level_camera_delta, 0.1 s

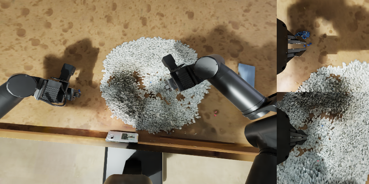R 167 721 169, -13 99 2, 88 10 47, 5. L -335 731 130, 3 99 10, 96 0 -29, 18. Camera 762, 1 98 19, 100 -1 0

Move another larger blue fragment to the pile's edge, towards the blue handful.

R447489481505493502495 L481459490501500500512
